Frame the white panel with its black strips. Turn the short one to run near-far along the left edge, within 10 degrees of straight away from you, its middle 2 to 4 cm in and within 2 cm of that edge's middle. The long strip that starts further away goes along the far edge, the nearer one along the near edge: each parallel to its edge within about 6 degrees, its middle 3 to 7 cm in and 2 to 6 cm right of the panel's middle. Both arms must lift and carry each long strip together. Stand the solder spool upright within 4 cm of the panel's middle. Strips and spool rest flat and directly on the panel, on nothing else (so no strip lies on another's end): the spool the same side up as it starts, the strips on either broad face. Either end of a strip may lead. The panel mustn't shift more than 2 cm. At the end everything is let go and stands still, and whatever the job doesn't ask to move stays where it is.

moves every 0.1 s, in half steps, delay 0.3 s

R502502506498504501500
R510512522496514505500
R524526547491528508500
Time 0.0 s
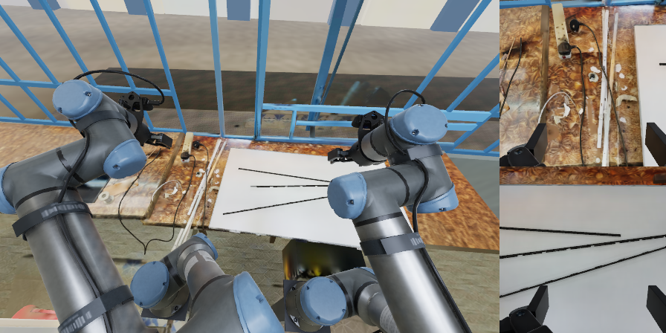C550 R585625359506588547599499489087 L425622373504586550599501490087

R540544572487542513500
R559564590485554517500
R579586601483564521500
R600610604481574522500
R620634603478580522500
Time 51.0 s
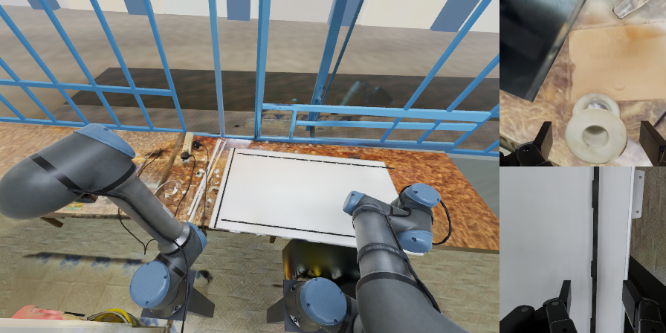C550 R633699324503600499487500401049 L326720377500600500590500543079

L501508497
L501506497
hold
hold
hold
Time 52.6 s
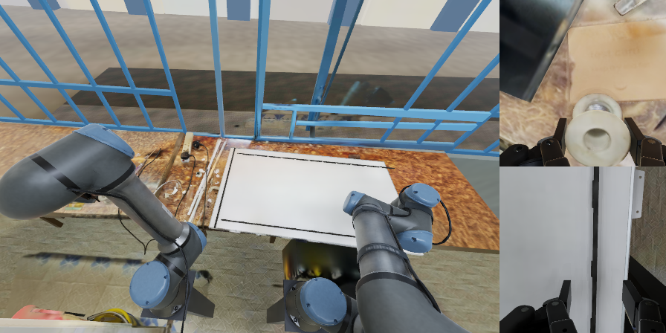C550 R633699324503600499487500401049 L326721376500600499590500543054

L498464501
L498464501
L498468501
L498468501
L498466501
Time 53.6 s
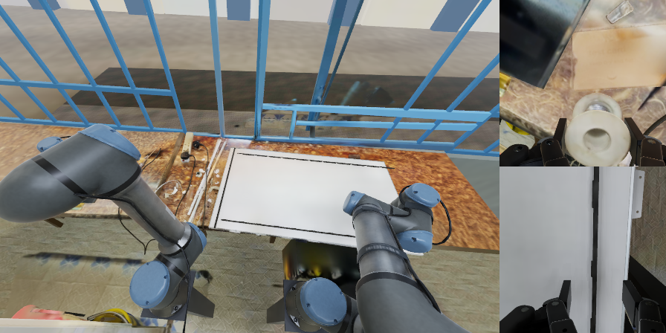C550 R633699324503600499487500401049 L326707376500600499590500543054

L498474501
L498486501
hold
hold
hold
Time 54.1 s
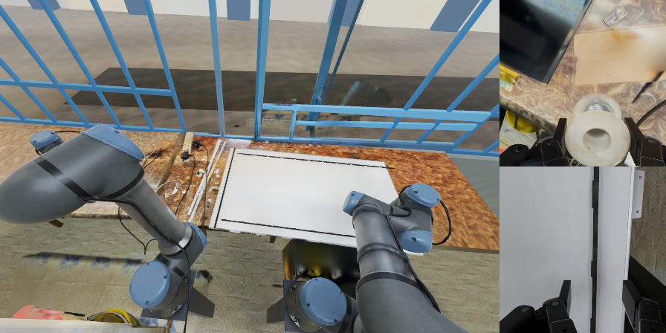C550 R633699324503600499487500401049 L326700376500600499590500543054

L503498508
L518498527500504500490
L540498557502508499490
L568502589502514499490
L595502615502518499490
L624502634500524500490
L653500648500526500490
L687502657500530500490
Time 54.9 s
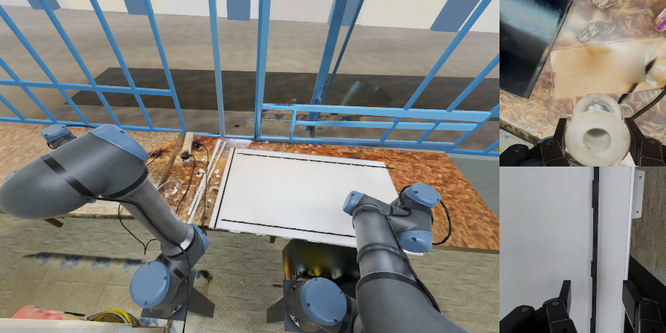C550 R633699324503600499487500401049 L334699387500600500592500538054

L718502656499532498490
L751502648499534498490
L781502636499536498490
L690504581500524500490
L707504567500526500490
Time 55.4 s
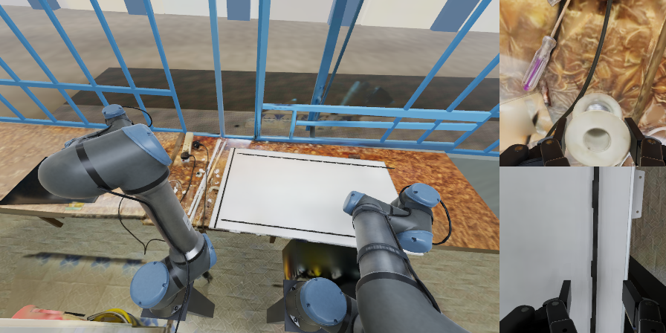C550 R633699324503600499487500401049 L373699421500600501599500516054

L747504555502528499490
L723504547501524497490
L729506524499524498490
L762506505499528498490
L739504503500526500490
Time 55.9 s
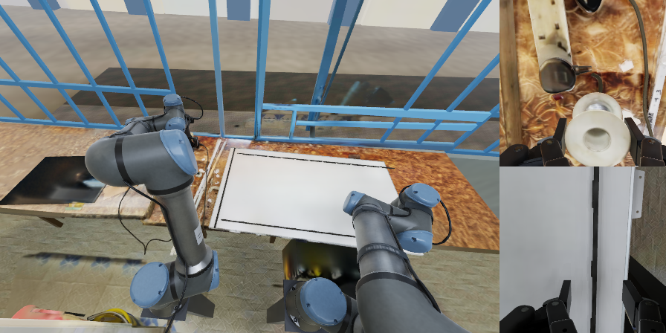C550 R633699324503600499487500401049 L434699442501600501600499491054

L731506477500526500490
L756506453500528500490
L730506456499526498490
L717506436499522498490
L730508413497526499490
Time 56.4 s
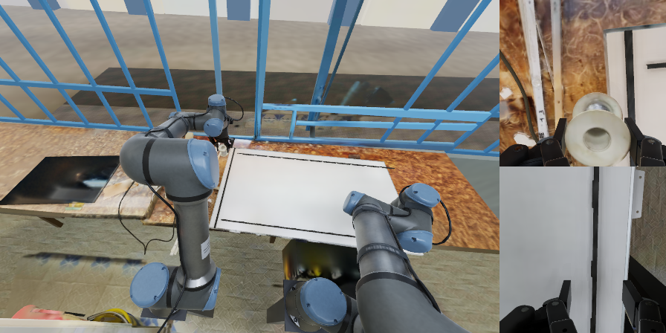C550 R633699324503600499487500401049 L478699441501600501597499475054

L707508418498522501490
L685508409498522501490
L687508388500522500490
L741508343499530498490
L703508347499524498490
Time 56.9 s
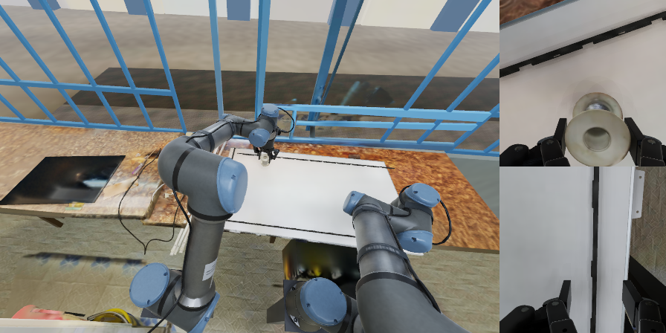C550 R633699324503600499487500401049 L529699425502600500590499456054

L666508359499520498490
L629508379500518500490
L593508405498514501490
L555506442498508501490
L523506473
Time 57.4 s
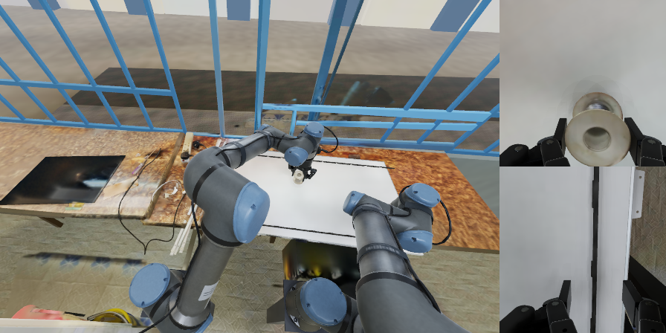C550 R633699324503600499487500401049 L572700395503600500580498441054

L506506491
L502504496
L502504496
L502504496
L501504497
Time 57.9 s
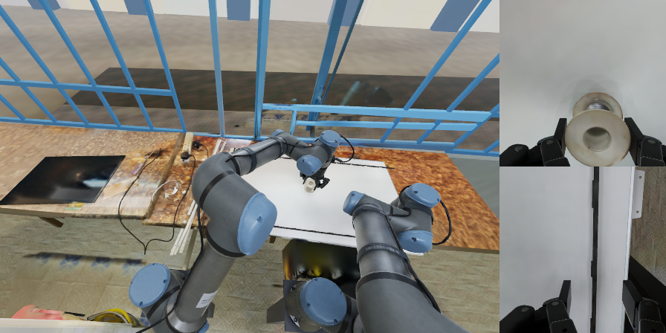C550 R633699324503600499487500401049 L582701385502600500577498437054

L501504497
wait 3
L500504500
L500508500
L500508500
L500508500
L500506500
L500506500
L500504500
L500506500
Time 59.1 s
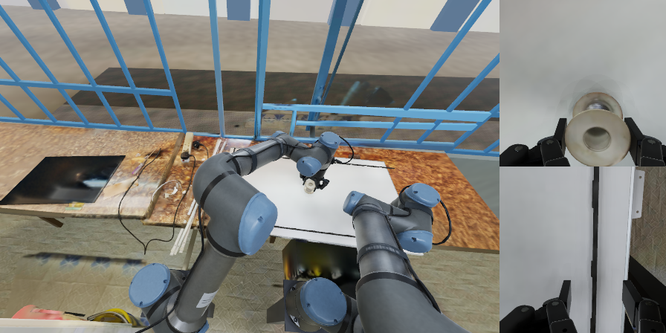C550 R633699324503600499487500401049 L582702385502600499577498437054

L500506500
L500506500
L501504502
L501506502
L500506500
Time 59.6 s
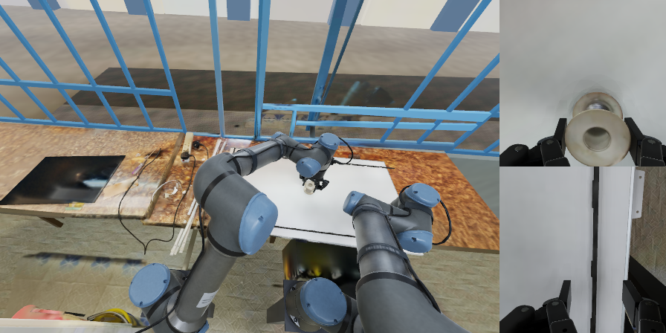C550 R633699324503600499487500401049 L582704385502600499577498437054

L500504500
L500504500
hold
hold
hold
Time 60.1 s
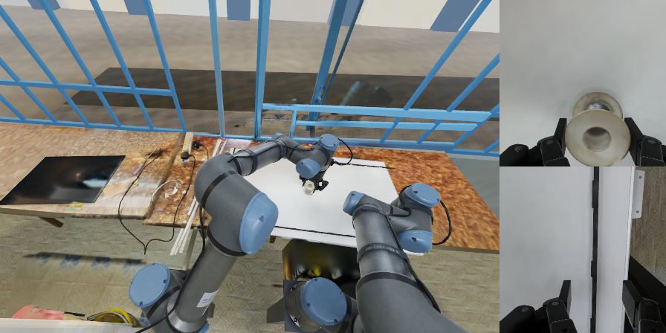C550 R633699324503600499487500401049 L582705385502600499577498437054

hold
L500500500500500500533
L500498500500500500533
R500488500 L500486500500500500533
R500476500 L500474500500500500526
R501466502 L500464500500500500514
R501466502 L501460502
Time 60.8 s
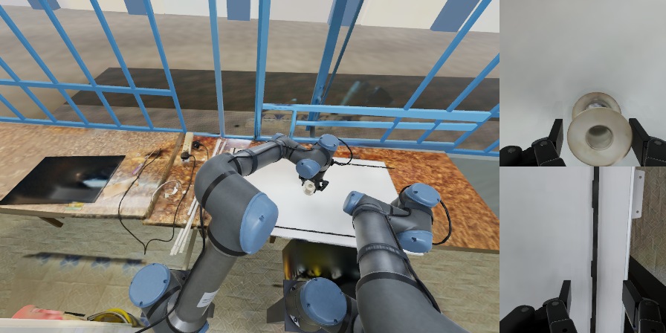C550 R633699324503600499487500401049 L582705385502600499577498437067

R501466502 L501462502
R500466500 L500462500
R500476500 L500472500
R500476500 L500470500
R501474502 L500468500
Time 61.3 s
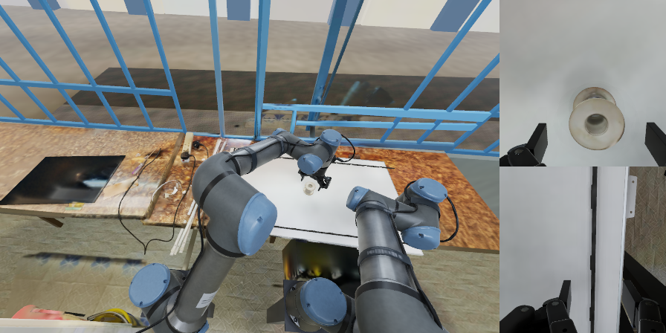C550 R633692324503600499487500401049 L582699385502600499577498437087

R501466502 L500460500
R501466502 L500460500
R500466500 L500460500
R500464500 L500460500
R500474500 L500470500
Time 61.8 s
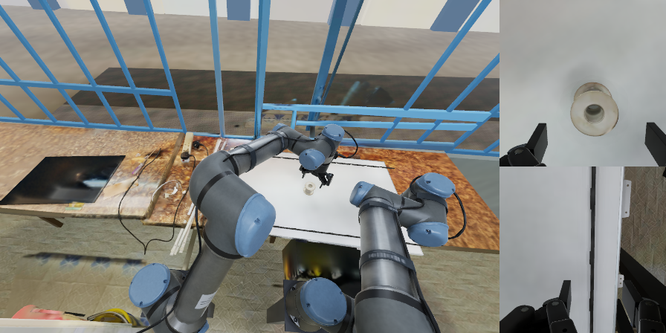C550 R633686324503600499487500401049 L582693385502600499577498437087

R501486502 L500482500
L500494500
L500494500
L500494500
L500496500
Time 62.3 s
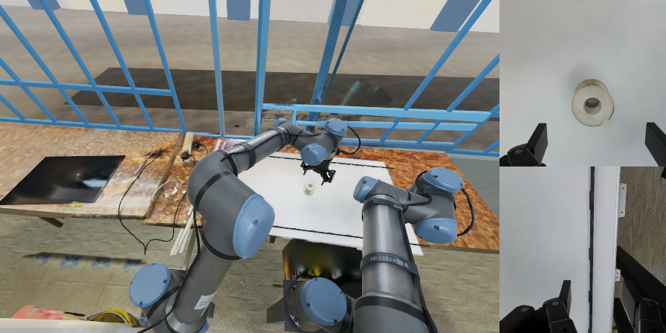C550 R633680324503600499487500401049 L582687385502600499577498437087

hold
hold
hold
hold
hold
hold
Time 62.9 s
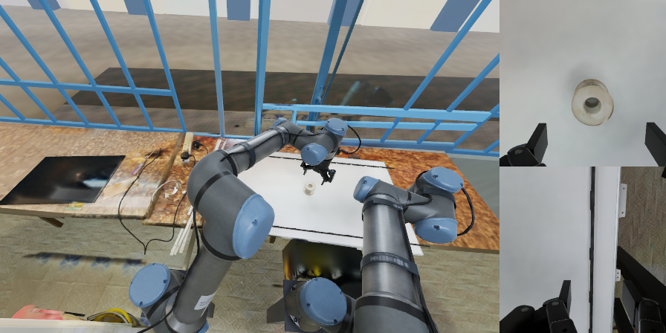C550 R633680325503600499487500401049 L582687385502600499577498437087

hold
hold
hold
hold
hold
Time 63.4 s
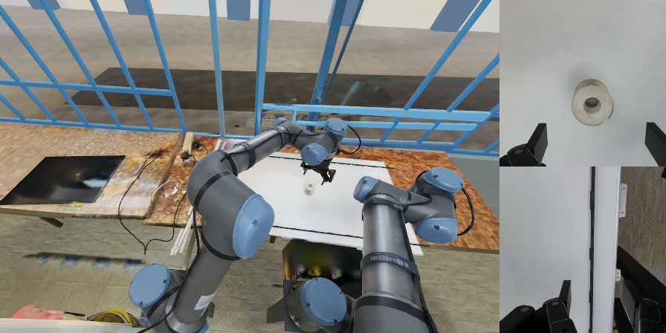C550 R633680325503600499487500401049 L582687385502600499577498437087

hold
hold
hold
hold
hold
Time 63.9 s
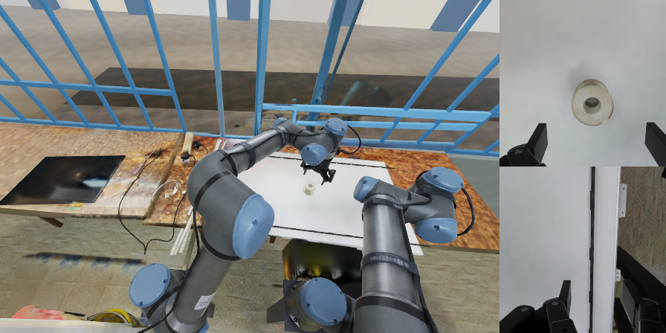C550 R633680325503600499487500401049 L582687385502600499577498437087

done
